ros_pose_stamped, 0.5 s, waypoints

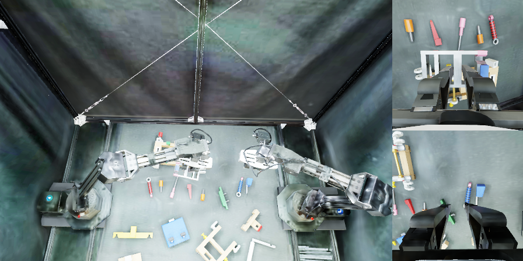R 136 -217 184, 11 18 -98, -15 -97 -19, 20. L 127 40 150, -6 28 -96, 12 95 27, 13. Camera -215 28 1236, 44 -2 -90, 1 -100 3
right_pose: {position: {x: 0.1357, y: -0.2165, z: 0.1845}, orientation: {x: -0.991, y: 0.080, z: -0.048, w: 0.093}}
right_gripper: {position: 0.0203}
left_pose: {position: {x: 0.1268, y: 0.0397, z: 0.1495}, orientation: {x: -0.057, y: -0.988, z: -0.140, w: 0.037}}
left_gripper: {position: 0.0129}

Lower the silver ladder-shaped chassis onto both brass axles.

right_pose: {position: {x: 0.1356, y: -0.2167, z: 0.1843}, orientation: {x: -0.991, y: 0.081, z: -0.049, w: 0.093}}
right_gripper: {position: 0.0207}
left_pose: {position: {x: 0.2140, y: 0.0251, z: 0.1200}, orientation: {x: -0.042, y: -0.990, z: -0.029, w: 0.128}}
left_gripper: {position: 0.0000}
